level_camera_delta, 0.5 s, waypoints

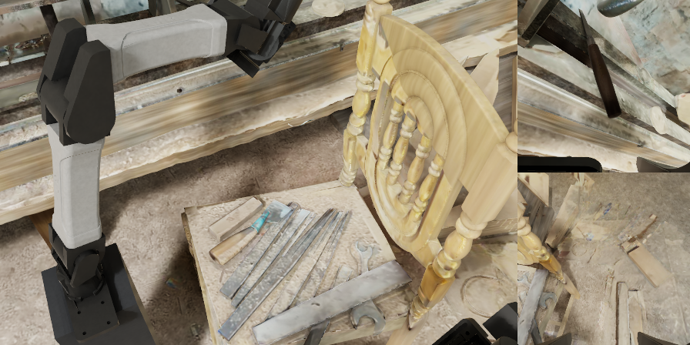R 208 502 110, 68 64 37, 48 0 -88, 74. L 17 515 785, -10 44 89, 65 -65 40, 74. Camera 846, 0 75 66, 100 0 0

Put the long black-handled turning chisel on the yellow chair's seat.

L492504529509479488500
